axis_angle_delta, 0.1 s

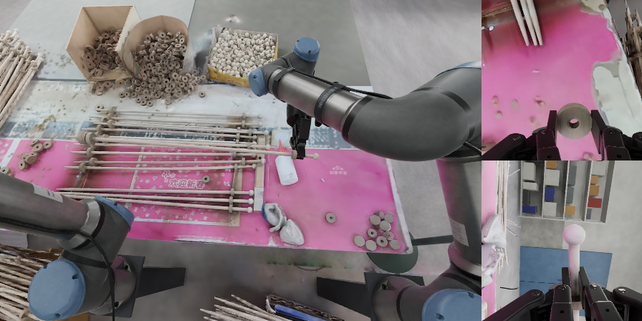R 376 -128 169, -100 1 0, 0 -12 99, 10. L 240 836 102, -4 -33 -94, -96 27 -5, 34. Camera 71 4 748, 43 6 -90, 7 -100 -4

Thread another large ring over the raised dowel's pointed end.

right position: 0.0 0.0 0.0; gripper: 0.0
left position: 3.3 -5.5 3.9; rotation: -0.96 0.18 0.20 17.9; gripper: 0.0
